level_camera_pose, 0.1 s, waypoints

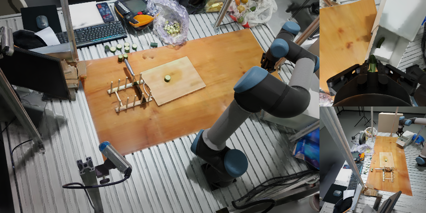R 750 1130 824, -1 98 -19, 7 -19 -98, 21. Camera 1348, 14 88 44, 99 -16 0
R687783456499598481507481402021

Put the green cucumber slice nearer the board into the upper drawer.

R700780434496597478487477403021
